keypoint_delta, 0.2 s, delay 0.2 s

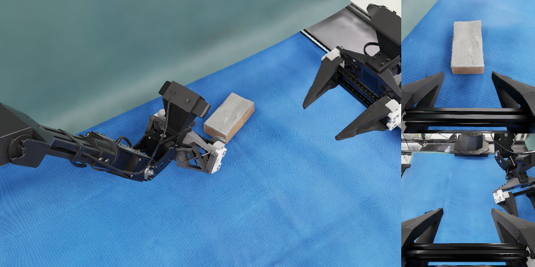R 193 537 462, -79 32 -52, -56 -2 83, 69. L 11 689 553, 52 50 70, 80 0 -60, 67. Camera 741, 0 78 62, 100 0 0

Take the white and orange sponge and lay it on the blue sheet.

R500500500500500500500500500 L515516522504498498496500502
